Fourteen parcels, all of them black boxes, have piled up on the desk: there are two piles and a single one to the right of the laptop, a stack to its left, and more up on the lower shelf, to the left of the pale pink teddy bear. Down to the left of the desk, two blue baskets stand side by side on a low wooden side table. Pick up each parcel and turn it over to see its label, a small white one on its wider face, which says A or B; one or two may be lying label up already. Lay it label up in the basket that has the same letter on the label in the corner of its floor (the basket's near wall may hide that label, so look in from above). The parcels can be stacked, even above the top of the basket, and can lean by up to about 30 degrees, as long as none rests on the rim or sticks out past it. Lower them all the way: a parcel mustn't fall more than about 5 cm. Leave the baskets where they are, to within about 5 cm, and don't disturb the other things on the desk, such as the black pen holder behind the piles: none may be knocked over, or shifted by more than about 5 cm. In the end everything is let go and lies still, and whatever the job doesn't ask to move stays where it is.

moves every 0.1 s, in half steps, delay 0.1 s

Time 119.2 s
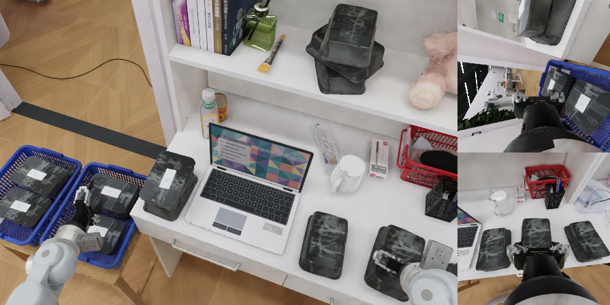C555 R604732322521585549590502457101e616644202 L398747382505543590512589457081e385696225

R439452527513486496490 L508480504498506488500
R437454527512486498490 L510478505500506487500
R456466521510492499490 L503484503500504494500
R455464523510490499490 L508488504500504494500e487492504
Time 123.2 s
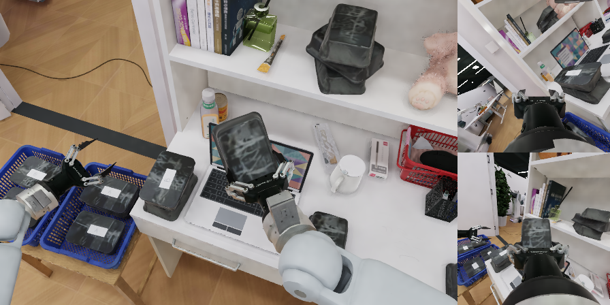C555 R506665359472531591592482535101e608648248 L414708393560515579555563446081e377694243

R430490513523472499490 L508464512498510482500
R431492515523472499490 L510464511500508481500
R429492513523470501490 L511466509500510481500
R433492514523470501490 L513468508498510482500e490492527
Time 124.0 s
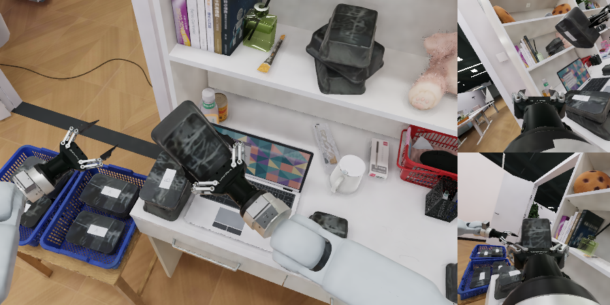C555 R478661363435503576571465561101e603650257 L419692396572497570563547438081e376693253

R458488508515482499490e480518522 L508482504499506490500
R461490509513484500490 L509482503499506490500
R477490512509490501490 L505490503500504494500
R477492508507490502490 L505494503498504494500
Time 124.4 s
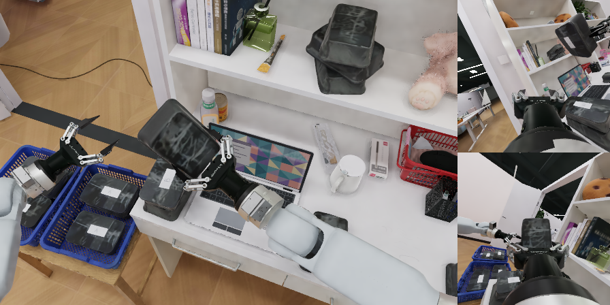C555 R471660364427497569564459565101e600653260 L420688397573492567564543436081e377693256

R479490505509492501490 L505494503498504494500
R480492504508494499490 L503494503
R482492502506492500490 L503494501499502496500
R482490502506492500490 L504494501
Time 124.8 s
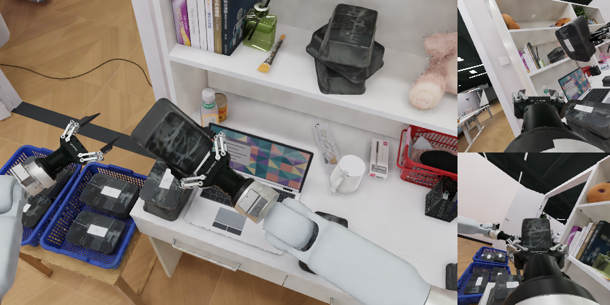C555 R468660365424494564560456567101e598653263 L421686398574489566564540435081e377693258

R487490504506494500490 L504498501499502496500
R486490503504496501490 L504498501
R486490503504496501490 L504498501499502496500
R489490499 L504500501
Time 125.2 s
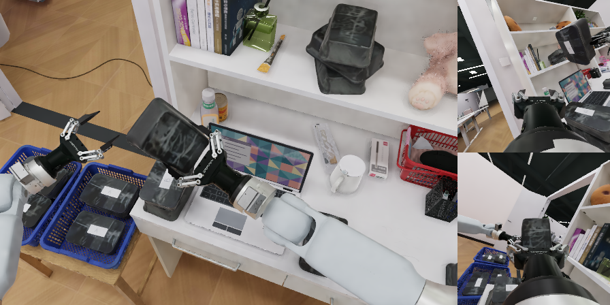C555 R465659365421492561557454568101e596653265 L421685398575488565564539434081e378693259

R494492502 L503504501
R496492501 L502504499
R496490499 L504504499
R496490499 L504504499
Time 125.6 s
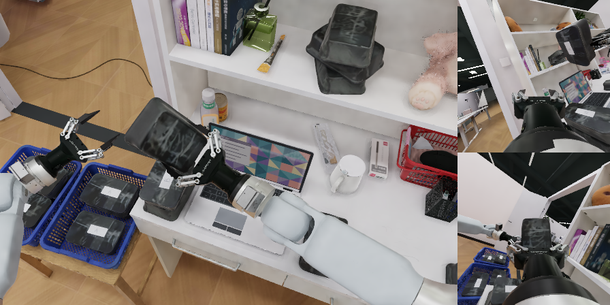C555 R465659365421492561557454568101e596653265 L421684398575487565564538434081e378693259

R496492499 L503504497
R497494499
R499496498
hold
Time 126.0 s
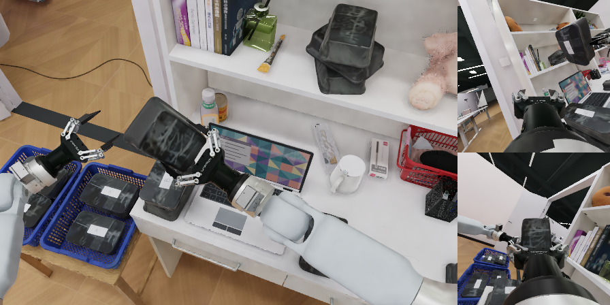C555 R464659365421491560557453568101e596653266 L422685398575487565564538434081e378693259

hold
L503498497
L506496492497502499500
L520484472489502493500
L531472454482502489500
L533466455485502492500
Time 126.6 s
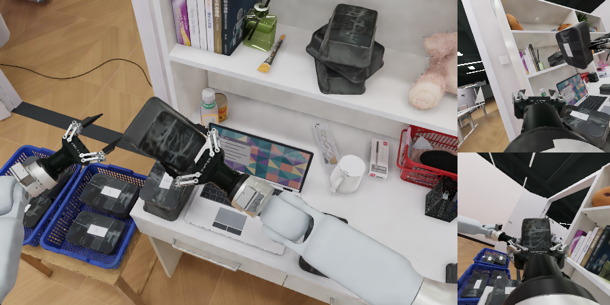C555 R464658365421491560557453568101e596653266 L424684394575489565565531430081e377693255

L533462455487502492500
L538462449484502489500
L540464444482502489500
L539460445484502489500
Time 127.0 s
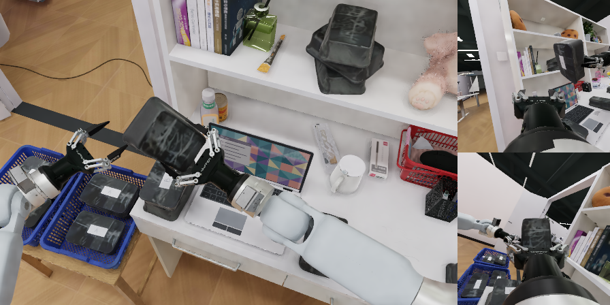C555 R464658365421491560557453568101e596653266 L432679384575493566566515426081e377694245

L539460447484502489500
L537462447482502489500
L539460445482502489500
L539462445484502489500
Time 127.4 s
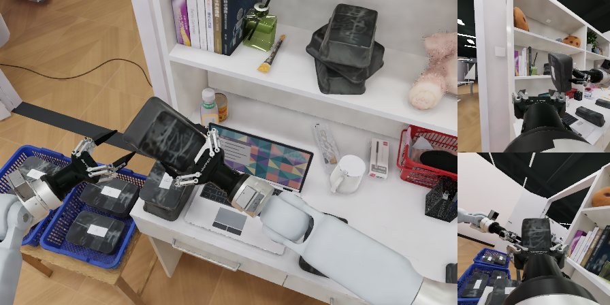C555 R464658365421491560557453568101e596653266 L439672373576496565565498424081e378694236

L539462447484502489500
L537462447482502489500
L539462447482502489500
L538464449484500491500e487482466
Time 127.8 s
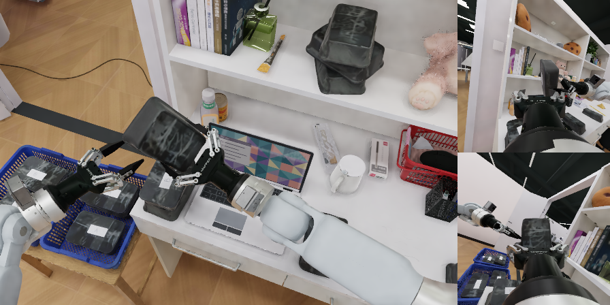C555 R464658365421491560557453568101e596653266 L447666362576499565563480425081e380694229

L551470475487500492500e473482494
L566480497488504496500
L547486501495504497500
L532490515e468484530
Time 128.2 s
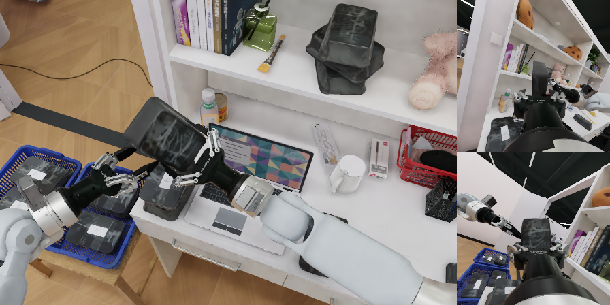C555 R464658365421491560557453568101e596653266 L457661358577501564561469427081e378693229

L536500532e458478544
L528504522
L513500513
L503498508500498500460e475482508
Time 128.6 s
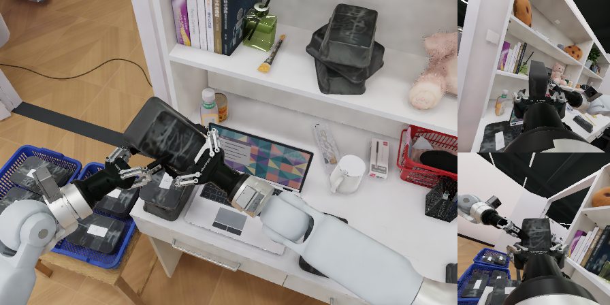C555 R464658365421491560557453568101e596653266 L464660362577501564561469427081e373691235

L499498504500498500460e474480504
L500502500501500502460
L498500501503500501460
L497500503501500502460
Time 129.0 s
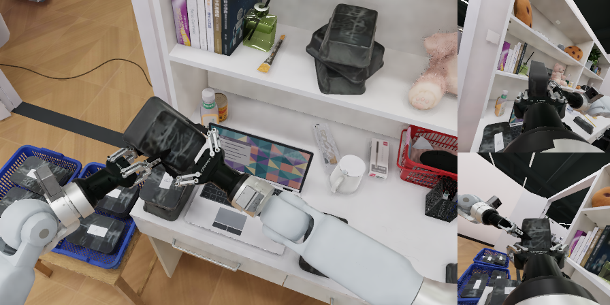C555 R464658365421491560557453568101e596653266 L464660362577500564561468427049e371689236

L497500503501500502460
L499502503500500500460
R500500500500500500514 L497502503
R501500497 L495502504
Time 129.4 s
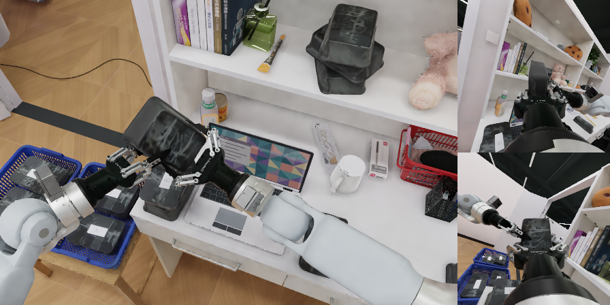C555 R464658365421491560557453568101e596653265 L464660362577501564561469427049e370688236

R509496489 L488506515e472476510
R519492481 L484506520e463468515
R532496470496504501500 L468518532510498505490
R540504461492508501500 L456524538517498507490
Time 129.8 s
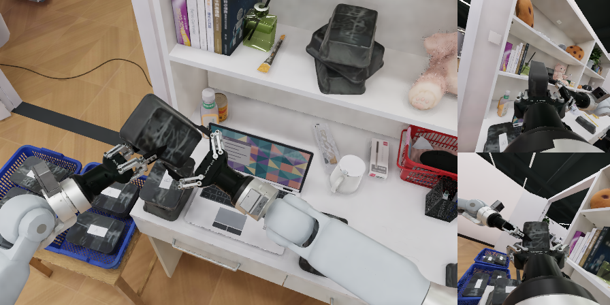C555 R467657362421491561557453568101e598652263 L461661366576500564562471427049e366685238

R535510461490510501500 L454526539515498508490
R532524464486514503500 L451524537523498511490
R533538468482518502500 L449522536532498513490
R533546468478520503500e514524453 L444528535532498515490
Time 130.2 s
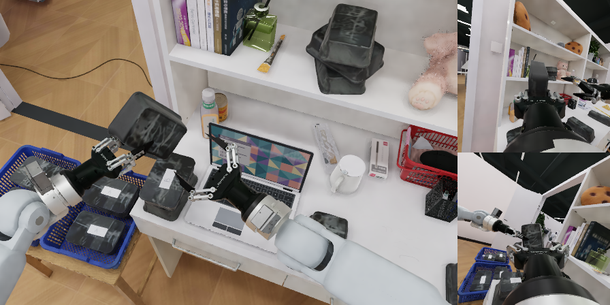C555 R475659356428495569564459565101e604652254 L451666374576495565564489424049e364683240

R532546468478520503500e510526454 L446530535532498515490
R532544470479520505500 L445528537534496514490
R534542470480522504500 L445530537534496514490
R534544470480522503500 L444528535532498515490
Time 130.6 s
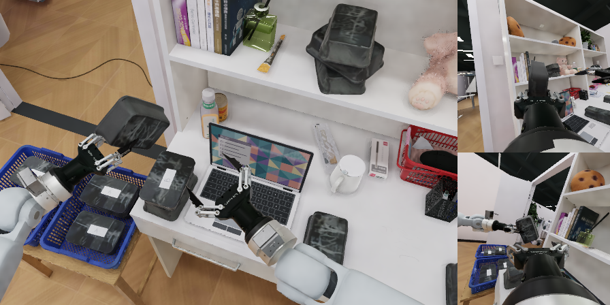C555 R483667351440504580575471559101e607656245 L440671381576487564565516426049e364684243

R531544466478520503500 L444530535532496515490
R532544468478520503500 L446534529527494518490
R532544470480520503500 L449540519520494521490
R533542472480520503500 L456546500509492527490
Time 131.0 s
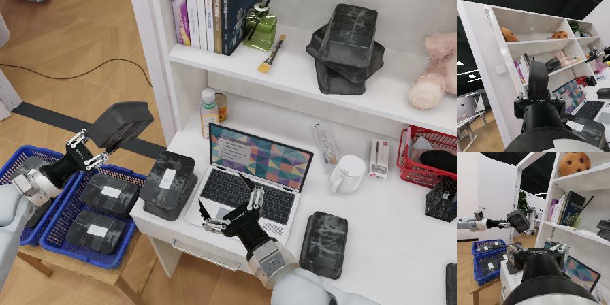C555 R492677346455517588586482548101e607659239 L428680387576484562563543435049e365684247

R535542472480520503500 L460548488502488531490
R538540475480518503500e498520469 L467548477498488532490e492492452
R539540478480516503500e499518466 L473546475498488532490e494492451
R544538481482516502500 L470544474498486532490
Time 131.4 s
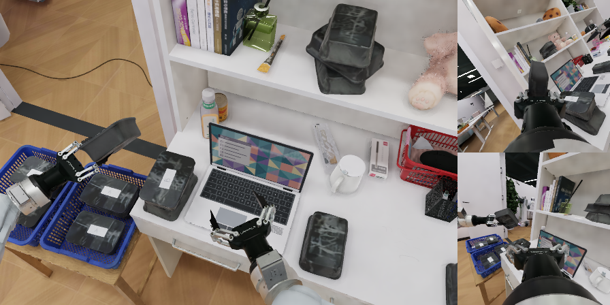C555 R499684342466528590592489539101e608661235 L421691384573501569557556440049e363682241

R545538483482514502500 L474548473496488533490
R545538483482514502500 L474546473496488533490
R547536484483516499500 L474548473496488533490
R545538483481514500500 L474548473498488532490
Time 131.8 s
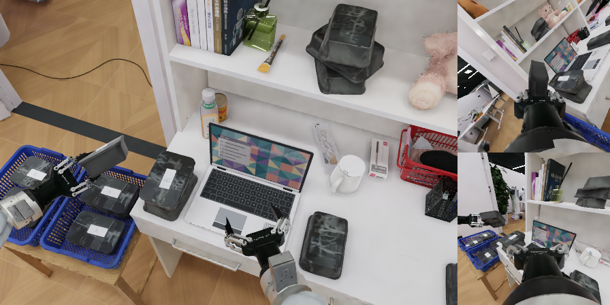C555 R509692339475539589596495529101e609661230 L413703379562521576546568443049e361679232

R545538483482514502500 L475548475498488532490
R548536486483516499500 L474548473496488533490
R547538484481514500500 L476546472496488533490
R546536485482514502500 L477546474496488531490
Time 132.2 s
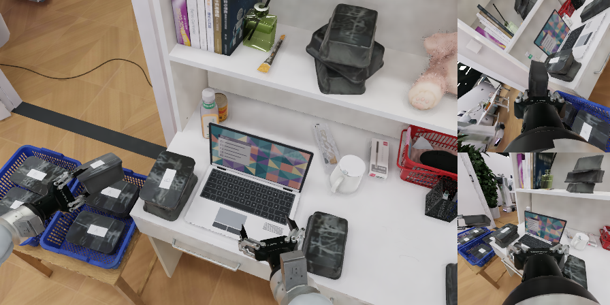C555 R518699336484551585598499519102e610660227 L405715374546538580533577445049e361676224

R550536485483516499500 L478550473496488531490
R547538484483514499500 L478552473496488533490
R547540484481514500500 L478554473496488533490
R552540485481516500500 L478554473496488531490
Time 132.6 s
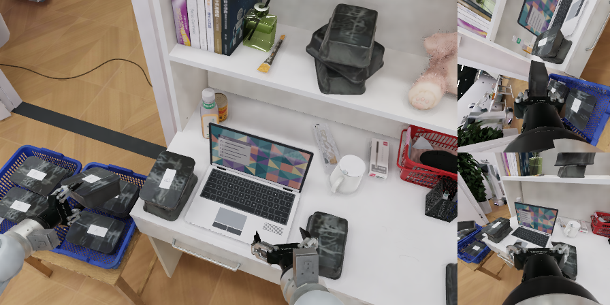C555 R528706332492561579600502508102e611659224 L398727369526550583517582445049e361674219

R551538487484516501500 L478554472496488531490
R551540487483514499500 L478554472496488531490
R550540485481514500500 L478556473494488532490
R552538485481516500500 L478558473494488534490
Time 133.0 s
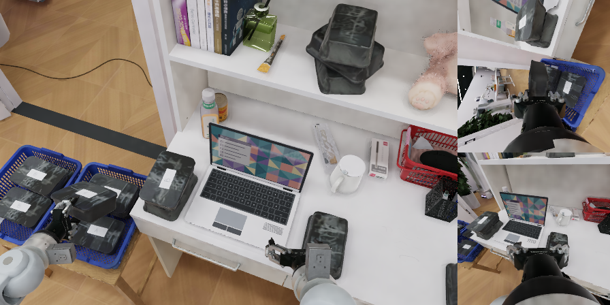C555 R537714329499571570600504497102e611657223 L390739364503557582502582443049e361674218

R553534489483516499500 L477556476496488533490
R553536489483516499500 L482564477496488527490
R555538488481518500500 L487568479495490523490e547550497
R551536487481516500500 L487568481494492521490e560558490
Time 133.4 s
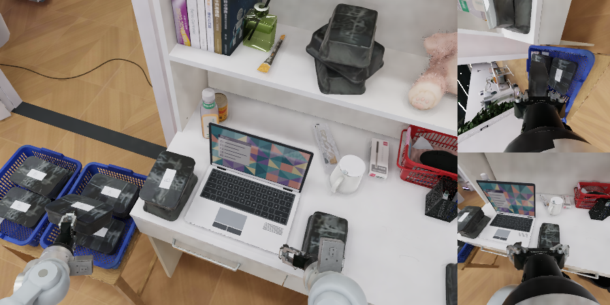C555 R547721326506580560599504485102e612656222 L385750359482557580487580441049e364677221

R542530492485514499500 L496560487496492512490
R532526496487512500500 L500548494497496505490
R522522497490510501500 L503538497499498503490e549534488
R520516497493508498500 L501530497e558536478
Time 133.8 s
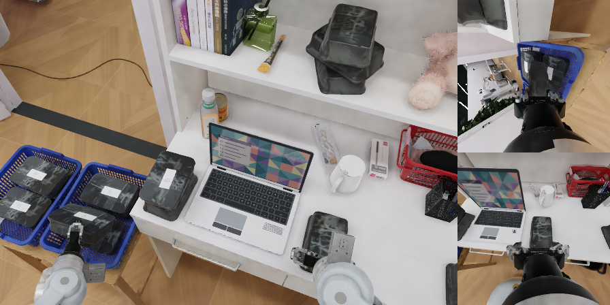C555 R555727324511586550597502474102e612656223 L384761357474556578482577439049e372686220

R514512497494506500500e503490514 L501526497500496500490
R509512497494506500500e504486513 L496518501
R514510497496504499500 L502516499e540522489
R511512496496504499500 L503516497498500501490e547524484
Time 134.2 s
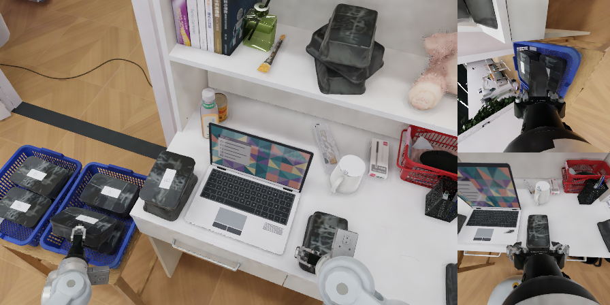C555 R558729323514588545595501470102e612655225 L384766357473556578482577439049e380691217

R511512496496504499500 L501516497
R508510497496502499500 L499510503501498502490
R503508497496502499500 L503508501
R503506497e504486511 L506508500e525512494
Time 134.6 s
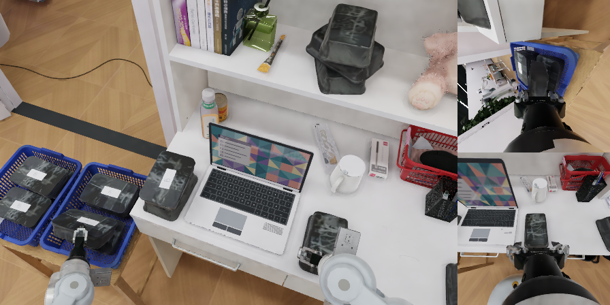C555 R560731323515589543595500467102e612655226 L383769357472556578481576438049e386694216

R502504499e505484509 L504504501e523510494
R504504499
R503504497 L499496503
R503504497
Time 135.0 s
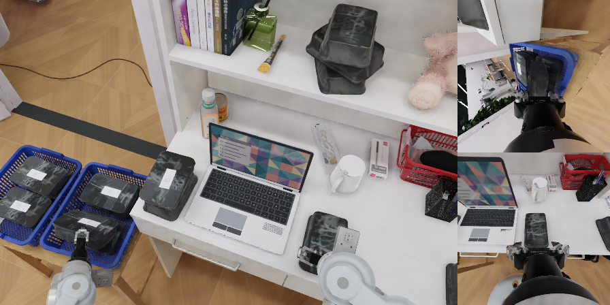C555 R559731323515589542595500467102e613653227 L384770356471556578481576438049e389695215

R501504497
hold
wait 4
R501502504 L501502502
R503504508 L501502504
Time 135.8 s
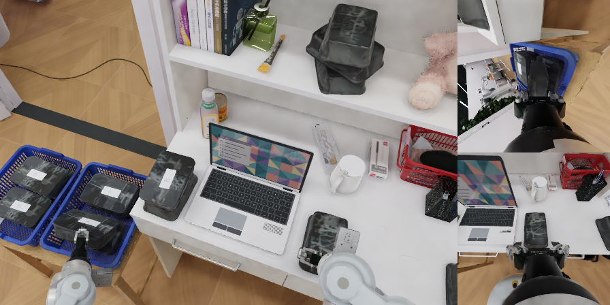C555 R560732323515590542594499467102e612653227 L384770357472556578481576438049e389695215

R510514530 L506510519
R516524554499498503500 L511516532
R517518545 L511514526
R518516542 L504512513
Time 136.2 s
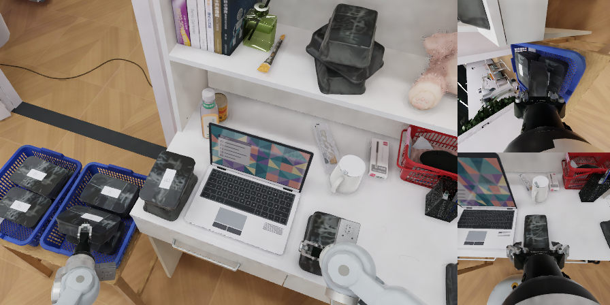C555 R562735329514590541595500468102e611655230 L385771361472556578482577439049e390697219

R515520550500498500500 L503510509
R515522544e496496531 L503504508500500500518e512506504
R512520530e497492524 L502500499500500500518e509504497
R506522517 L496490482500500500515
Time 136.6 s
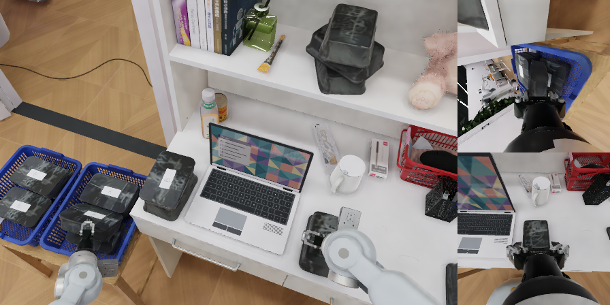C555 R565740337514590541595500468102e610655235 L386772363472556578482577439055e391698220

R501524510 L492478471500500500505
R499526504 L486466458
R498528501 L486454452
R498518501 L492468469
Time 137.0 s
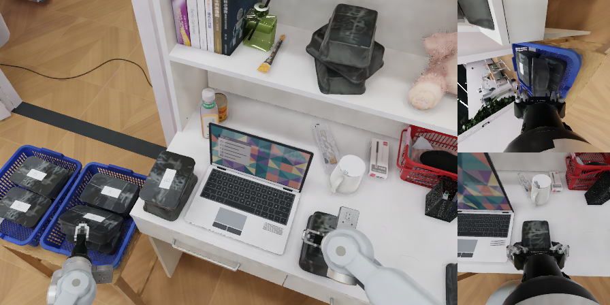C555 R566744339514590541595500468102e609656237 L384767357472556578482577438065e390695214

R498512501e503492508 L492468477501504491500
R499508503e503488508 L489460472501506483500
R499500503500498500460 L486450484503508478517
R497496503500498500460 L499448503505512471517
